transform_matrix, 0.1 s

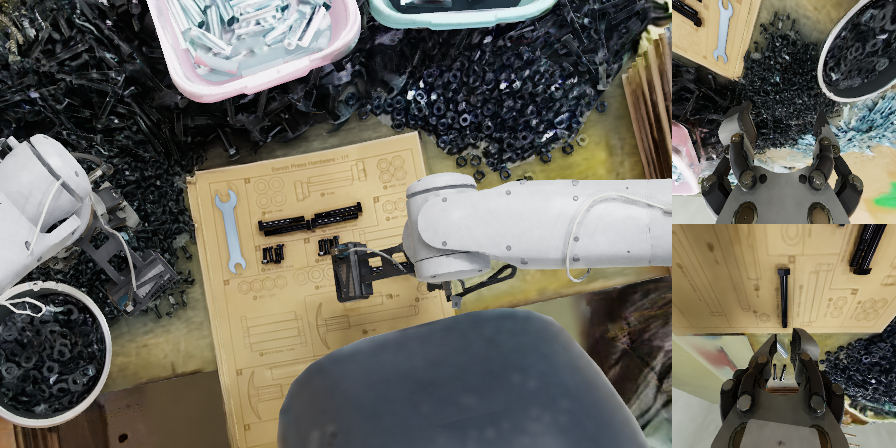R 303 -111 53, 0 0 -100, 100 -6 0, 19. L 396 275 166, 0 0 -100, -50 86 0, 79. Camera 179 34 1242, 16 -3 -99, -21 -98 0
right matrix: 0.058 0.998 -0.001 0.303 0.998 -0.058 -0.004 -0.111 -0.004 -0.001 -1.000 0.053; gripper: 0.019
left matrix: -0.863 -0.505 0.000 0.396 -0.505 0.863 0.000 0.275 0.000 0.000 -1.000 0.166; gripper: 0.079

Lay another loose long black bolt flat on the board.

right matrix: 0.084 0.996 -0.002 0.302 0.996 -0.084 -0.003 -0.146 -0.004 -0.001 -1.000 0.057; gripper: 0.020
left matrix: -0.864 -0.503 0.001 0.395 -0.503 0.864 0.000 0.275 0.000 0.000 -1.000 0.166; gripper: 0.080
